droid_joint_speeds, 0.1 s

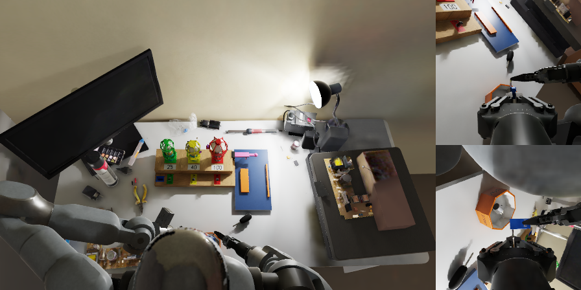R joints -112 32 6 132 -93 1 -9, 216 -65 89, 53 65 -55, 8 60 79, 3. L joints -11 -36 102 -133 -102 4 -19, 194 -27 102, 7 -69 -72, -62 -60 51, 8. Camera -20 -39 1305, 44 -3 -90, -2 -100 2

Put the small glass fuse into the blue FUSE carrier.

[0.01, -0.06, 0.07, 0.02, 0.09, 0.02, 0.00, 1.00, 0.00, 0.00, 0.00, 0.00, 0.00, -0.01, 0.00, 1.00]
